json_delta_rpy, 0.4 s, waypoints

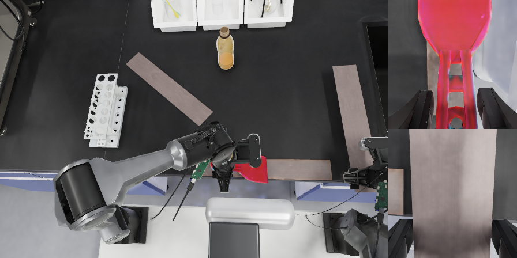R 135 -336 61, 23 2 -97, 7 -100 0, 64. L 156 16 80, 2 -6 -100, -100 -3 -1, 35. Camera -20 -9 834, 34 14 -93, 4 -99 -14

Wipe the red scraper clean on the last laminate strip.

{"right": {"position": {"x": -0.1, "y": 0.0, "z": 0.0}, "grip": 0.25}, "left": {"position": {"x": 2.0, "y": 45.9, "z": -7.7}, "rotation": {"roll": 2.4, "pitch": 0.1, "yaw": -0.4}, "grip": 0.00}}
